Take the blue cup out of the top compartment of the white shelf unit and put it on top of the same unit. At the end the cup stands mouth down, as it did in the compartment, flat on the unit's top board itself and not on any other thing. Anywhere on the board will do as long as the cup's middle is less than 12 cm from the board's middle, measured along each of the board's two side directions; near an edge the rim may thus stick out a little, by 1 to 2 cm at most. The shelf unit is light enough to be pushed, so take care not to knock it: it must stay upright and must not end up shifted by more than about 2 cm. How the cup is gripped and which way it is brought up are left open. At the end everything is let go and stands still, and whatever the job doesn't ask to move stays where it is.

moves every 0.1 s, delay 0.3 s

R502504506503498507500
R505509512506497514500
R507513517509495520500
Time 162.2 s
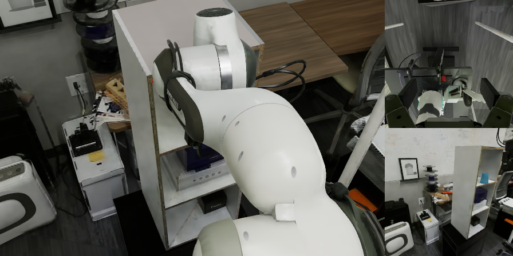C549 R512698401505598482594501533088e524612296

R510515518511494523500
R510515519513494523500
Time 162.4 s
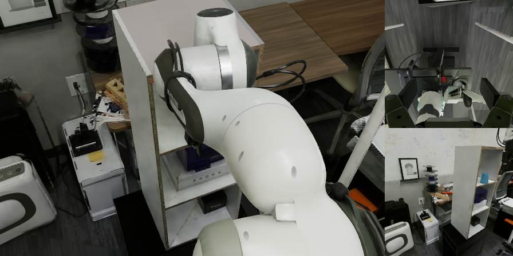C549 R512699402504598483594502534088e524612296

R509514519515494522500
R507513520517493521500
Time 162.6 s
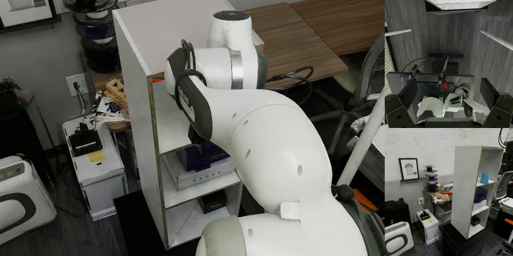C549 R513701405494599487593510536088e525612296

R507513521519493520500
R507514523520493518500
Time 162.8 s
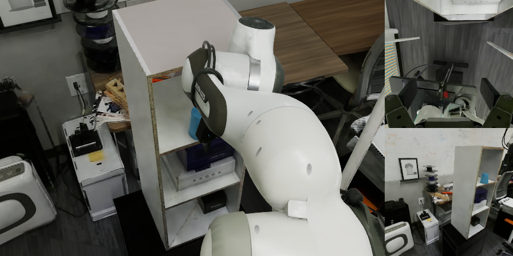C549 R515704409483598493590518539088e526612296

R507515524521494516500
R505516526523494514500
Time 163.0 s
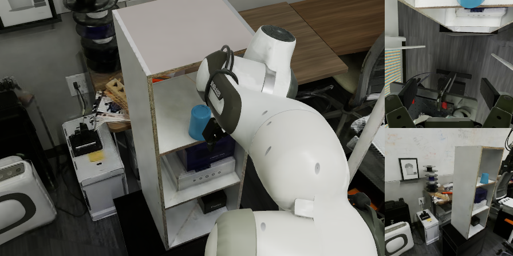C549 R517706413473596500587524544088e528613296

R504517529524495512500
R503517531525496508500
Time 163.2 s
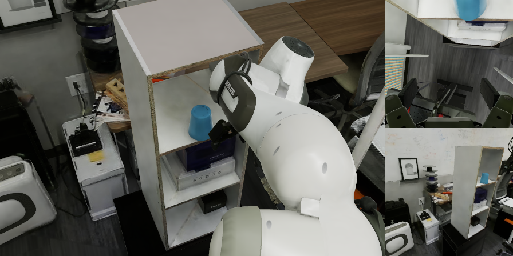C549 R518709416464593509583527549088e529613296

R504517531525496505500
R502512522518497503500
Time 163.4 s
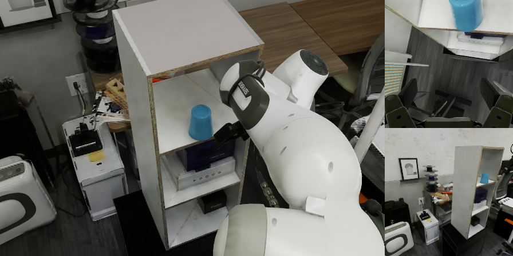C549 R519711420457588518579527554088e530613297

R501510520516498501500
R500507520516499500500
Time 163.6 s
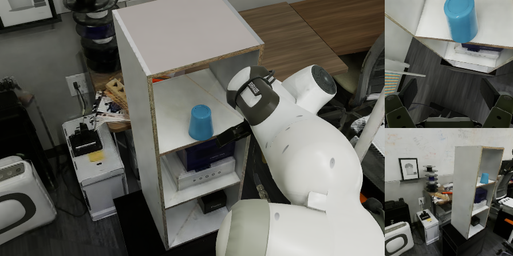C549 R520713424453583528577524559088e530613298

R500506520516499500500
R500506515513499499500
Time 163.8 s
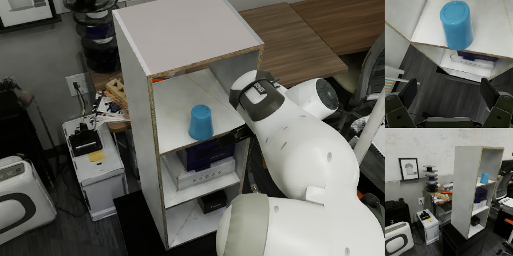C549 R520716428451580535576520562088e530613300

R501505513511500498500
R500503512510500498500
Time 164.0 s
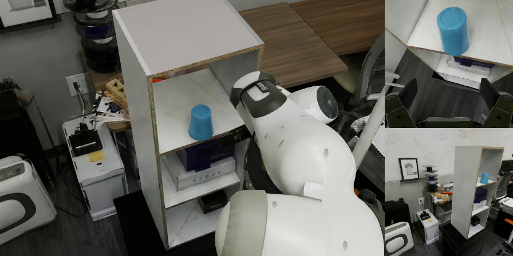C549 R520716431450576541576516563088e530613301

R498502512510500498500
R498502511510500498500
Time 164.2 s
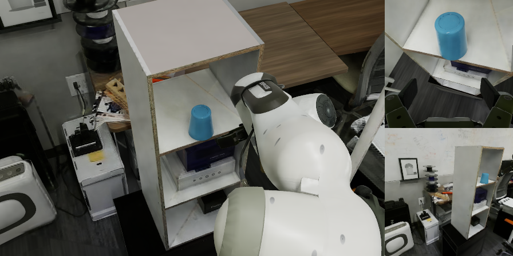C549 R520717433450574546576512564088e530613303

R498502511510501498500
R499502509509501498500
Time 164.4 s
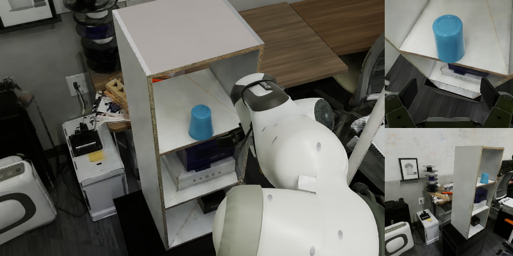C549 R519718434451572549576508564088e530613303

R500502506506500498500
R502501504504500499500
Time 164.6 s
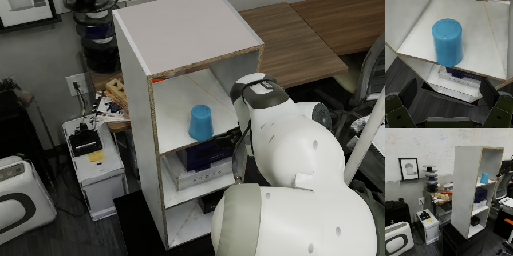C549 R519718436451570552576505564088e529613304

R503500503
R503499503
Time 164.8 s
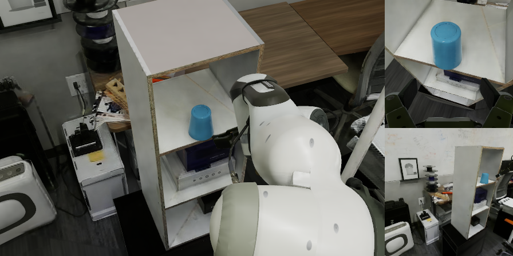C549 R518718437452568555577502564088e529613305

R502499503
R501500502
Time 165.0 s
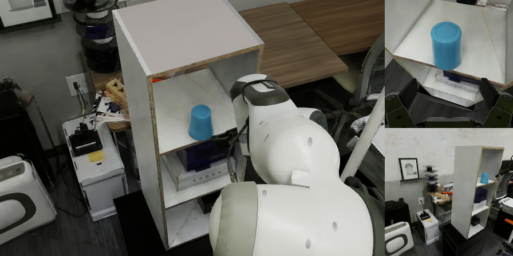C549 R518718437452568556576502564088e529613305

R501500502
hold
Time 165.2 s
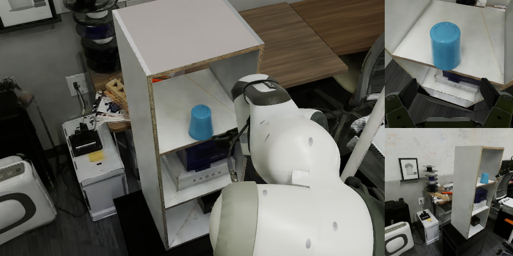C549 R518718437452567556577501564088e529613305

hold
hold
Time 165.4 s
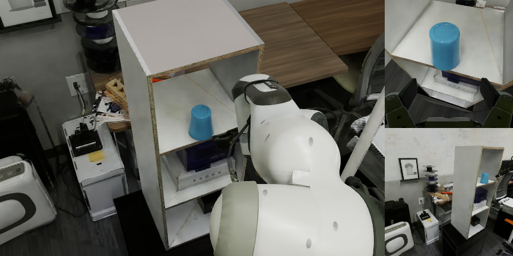C549 R518718437452567557577500564088e529613305

R492502508501499501500
R484505516503498503500
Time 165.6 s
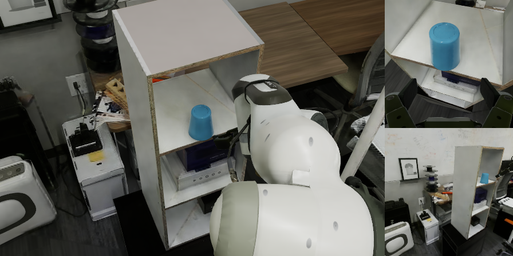C549 R519718437452567557577500564088e529613305

R474508525507497506500
R469510532509496508500
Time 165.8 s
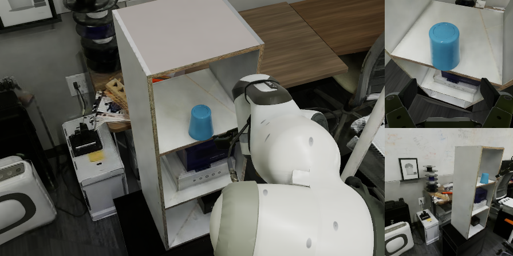C549 R518718437452566557577500564088e529613306

R475510530508496507500
R480508529507496506500
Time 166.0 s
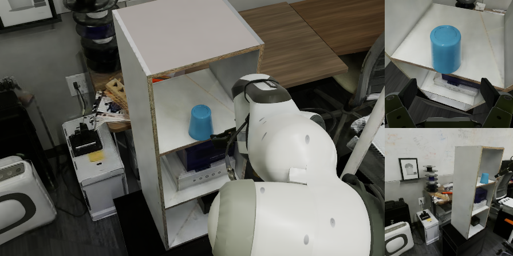C549 R516719439451564559576500564088e528614307

R482505527506496506500
R483502525506497505500
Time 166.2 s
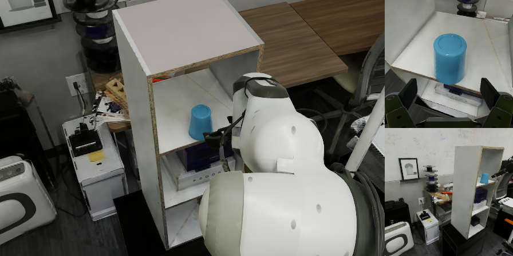C549 R511720442447559561576500565088e525614312

R488501519504497504500
R489500517502498503500
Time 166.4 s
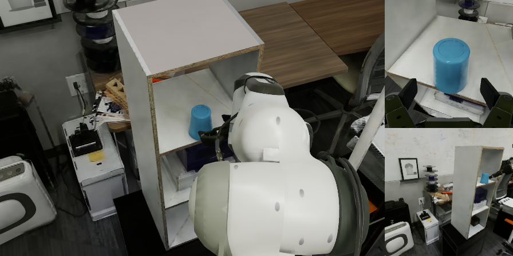C549 R508722446445556562575500567088e522615316

R490499514501498502500
R490498513501498502500
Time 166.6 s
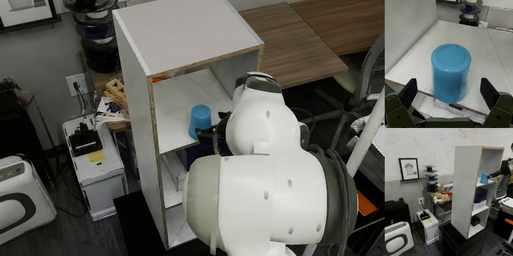C549 R506722449443553563574499567088e520616320

R489498512
R491498509
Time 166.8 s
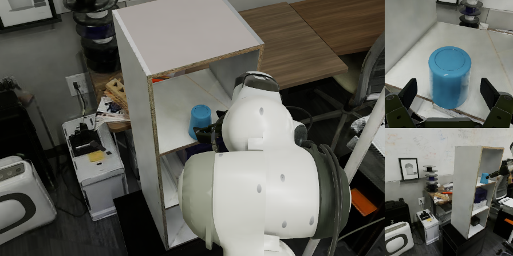C549 R505723451442552563574499568088e519617322

R491499509
R490499509
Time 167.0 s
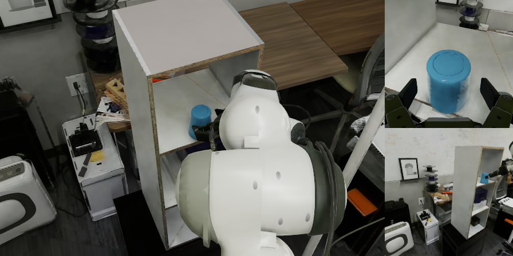C549 R504723452442552563573499568088e518617323

R490498509
R491498508
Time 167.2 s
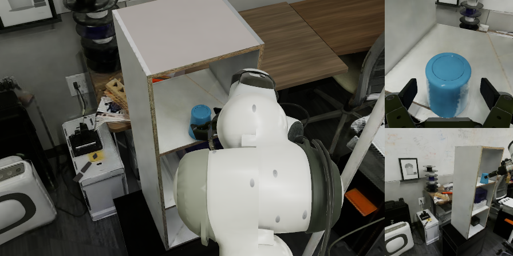C549 R503723453442552563573499568088e518617324

R493498506
R495499504
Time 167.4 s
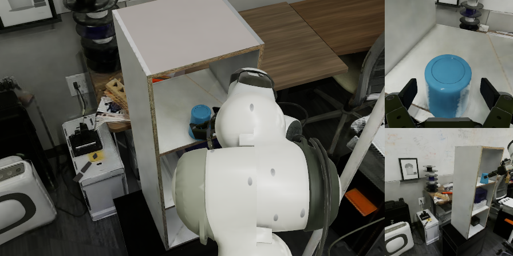C549 R502723454442551563573498568088e517618324

R496498503
R496498503
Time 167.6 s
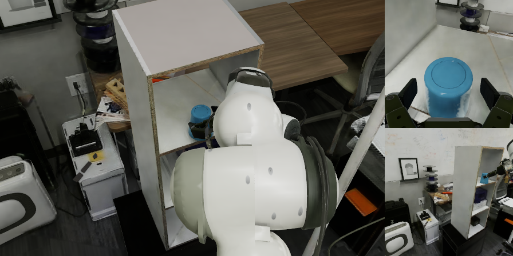C549 R501723455442551563573498568088e517618325

R497498503
R498499502
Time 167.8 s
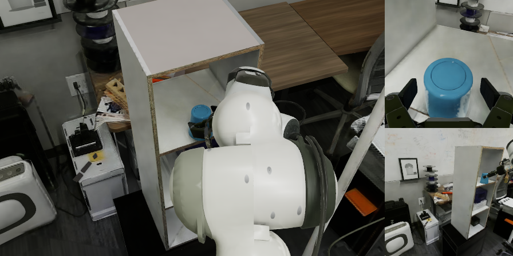C549 R501723455442551563573498569088e516618325

hold
hold
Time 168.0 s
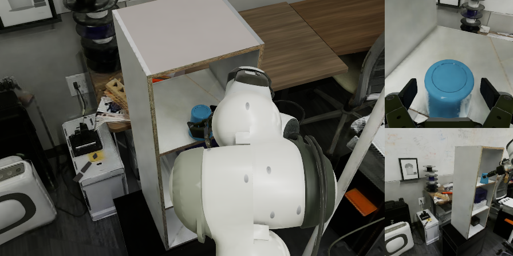C549 R500723455441551563572498569088e516618325

hold
hold
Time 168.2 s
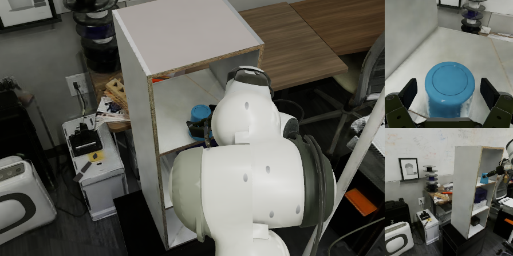C549 R500722456441551563572499569088e516618326

hold
hold
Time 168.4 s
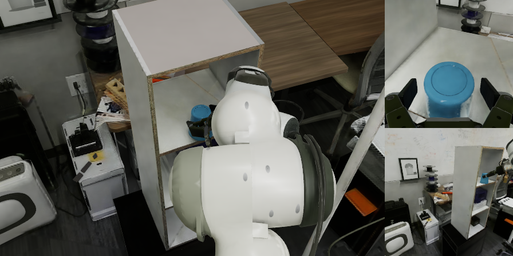C549 R500723456441550563572500569088e516618326

hold
R500500499500500500460
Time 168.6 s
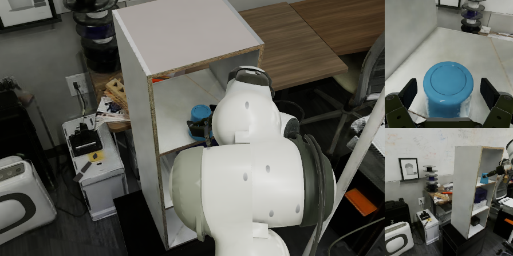C549 R500722456441550563573500569088e516618326

R500500499500500500460
R500500499500500500460
R500500499500500500460
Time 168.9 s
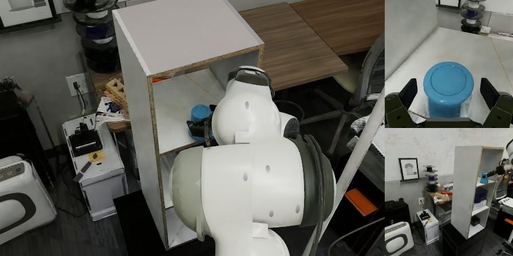C549 R500722456441550563573500569086e516618326

R500500499500500500460
R501500499500500500460
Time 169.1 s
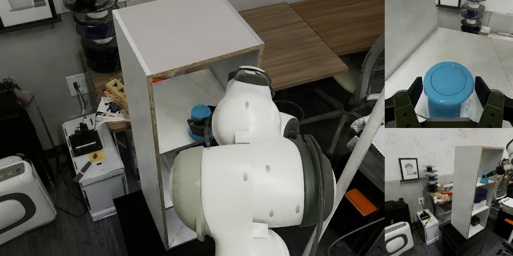C549 R500722456441550563573500569071e516618326

R500500499500500500460
R500500499500500500460
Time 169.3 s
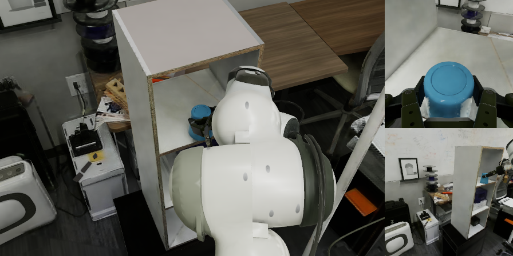C549 R500722456441550563573500569064e516618326

hold
hold
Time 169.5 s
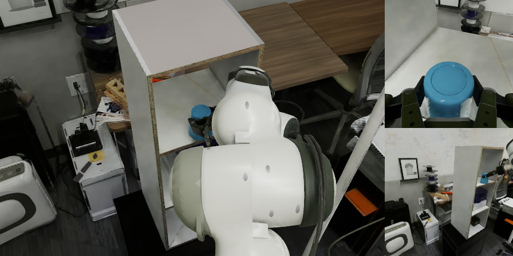C549 R500722456441550563573500569064e516618326

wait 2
R505494495
R509488490
R517482479
R523477468
R521479468
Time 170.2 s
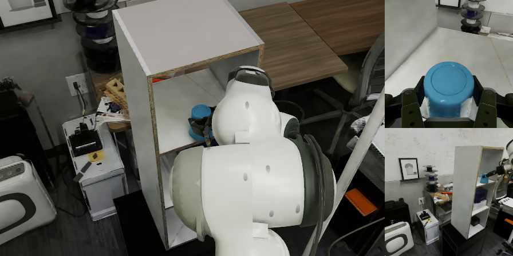C549 R500722456441550563573500569064e516618326

R523471457500502500490
R524465448500504500490
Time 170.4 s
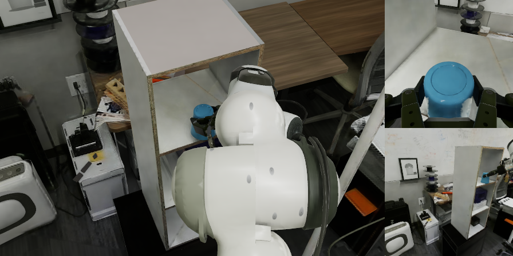C549 R502721455441551563573500569064e518618324

R520452445500505500490
R514439445501506501490
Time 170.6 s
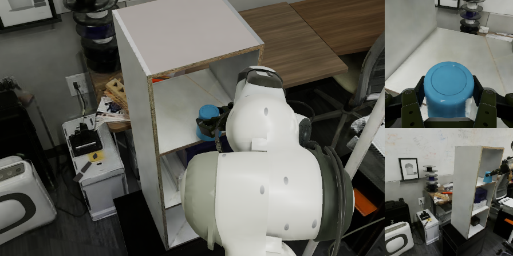C549 R506718451441550563573500568064e521616319

R506428453502507501490
R500423460502507501490
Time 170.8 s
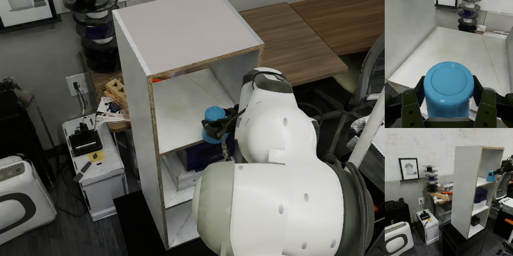C549 R510714446443552564575500567064e525614312

R497422469502507501490
R497424476502508500490
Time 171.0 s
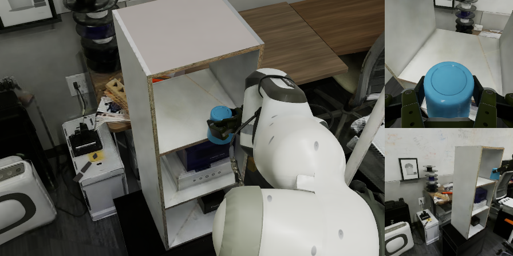C549 R513706440445552566577500564064e531613300

R498427483501508500490
R499430487500508499490
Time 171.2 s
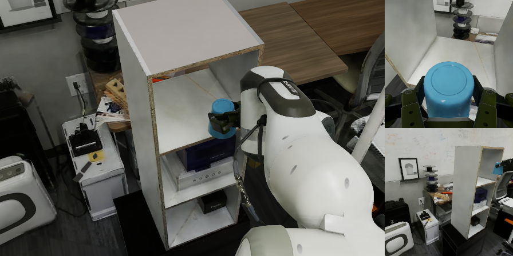C549 R513694436447551568579501561064e535614288

R501439491500507499490
R502445495500506499490
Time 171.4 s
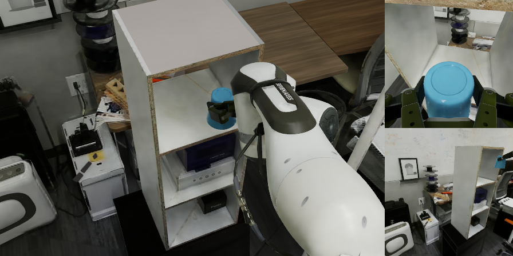C549 R512682433449550570581501558064e536615279

R503465498500503499490
R502482500
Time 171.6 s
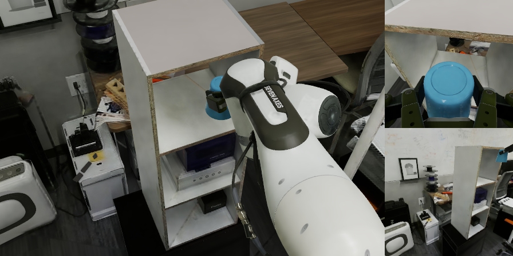C549 R512671431452550572583501555064e534616273

R502494501
R502499501
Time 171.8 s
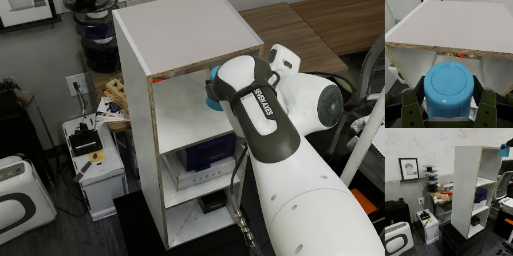C549 R512663430454549574585500553064e532617269

R501499501
R501499501
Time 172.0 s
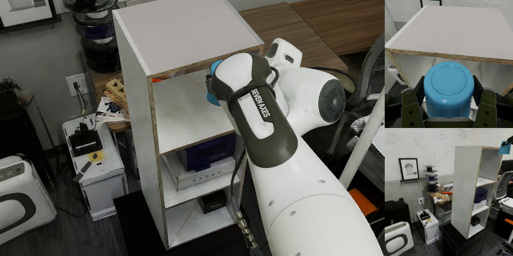C549 R512660430455549575585500552064e532618267

R501498502
R500498502
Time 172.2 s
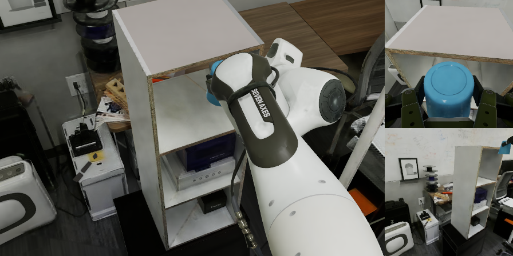C549 R512660430455549574585500552064e532618267

R500498502
hold
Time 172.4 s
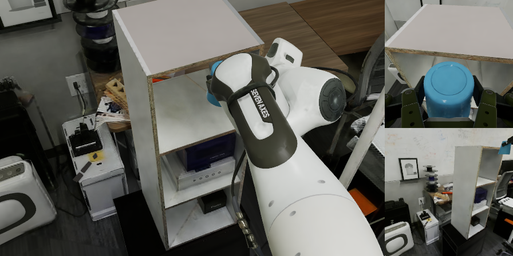C549 R512660430455550574585500552064e532618267

hold
hold
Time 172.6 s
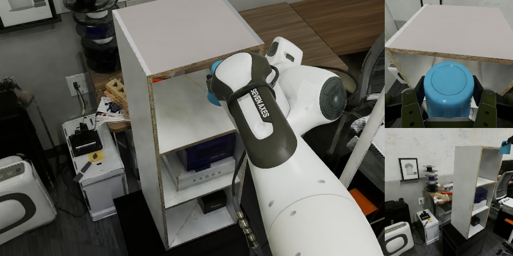C549 R512660430455550574585500552064e531618267

R500485501
R500470501500502500490
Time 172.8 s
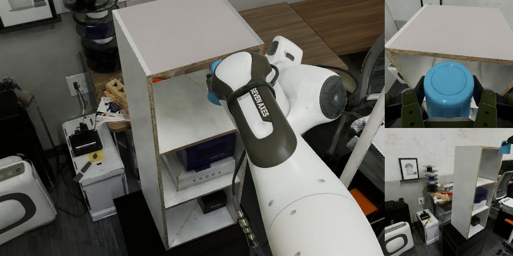C549 R512660430455550574585500552064e531618268

R497450508500503500490
R493437514501504500490
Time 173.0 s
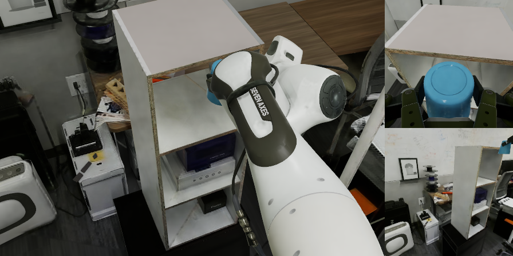C549 R512660430455550574585500552064e531617268

R488447525501503501490
R484463535500503501490
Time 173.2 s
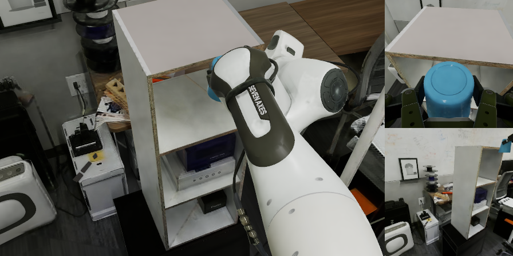C549 R513655431456551574586500552064e530617268

R483479544
R488491537
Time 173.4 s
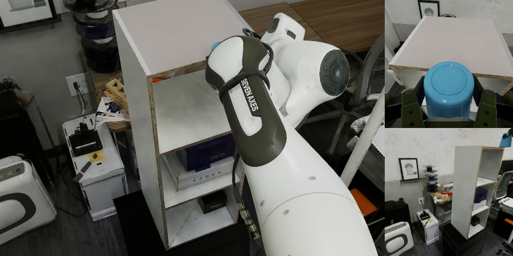C549 R511646433457550575587500550064e528617268

R487496540
R486498542
